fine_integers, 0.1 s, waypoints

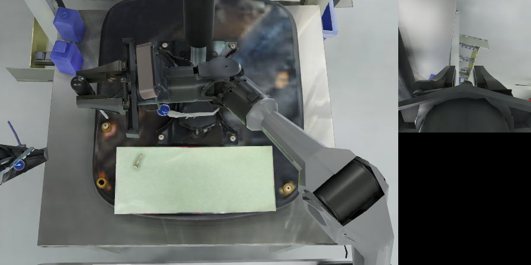R 310 177 257, -7 100 6, -100 -7 -1, 25. L 244 337 130, 48 10 -87, -18 98 1, 22. Camera 27 3 919, 30 0 -95, -2 -100 0
31016,17724,25676,-12121,11249,12818,2480,24356,33689,12967,-2304,26204,739,2240

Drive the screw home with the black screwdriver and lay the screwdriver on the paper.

30986,18535,23687,-12113,11348,12874,0,24375,33703,12962,-2359,26237,667,2376
